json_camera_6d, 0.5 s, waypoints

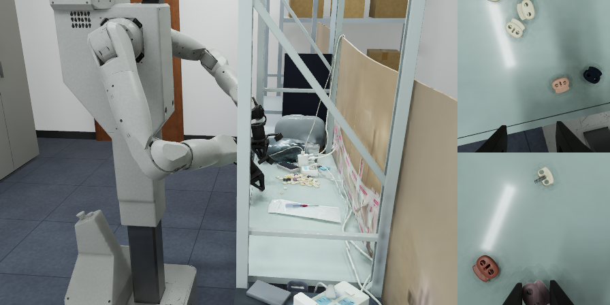R 135 145 1777, 48 77 42, 25 33 -91, 18. L 153 21 1934, 18 95 27, -35 32 -88, 33. Base. Camera 782, 0 -94 -34
{"right": {"position": [0.135, 0.145, 1.777], "rotation": [0.838, -0.544, 0.031, 0.251, 0.334, -0.909], "gripper": 0.018}, "left": {"position": [0.153, 0.021, 1.934], "rotation": [0.919, -0.066, -0.389, -0.350, 0.319, -0.881], "gripper": 0.033}, "base": [0.000, 0.000, 0.000]}

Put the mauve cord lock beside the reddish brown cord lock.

{"right": {"position": [0.136, 0.151, 1.776], "rotation": [0.837, -0.546, 0.028, 0.243, 0.326, -0.914], "gripper": 0.011}, "left": {"position": [0.153, 0.021, 1.934], "rotation": [0.919, -0.066, -0.389, -0.350, 0.319, -0.881], "gripper": 0.033}, "base": [0.000, 0.000, 0.000]}
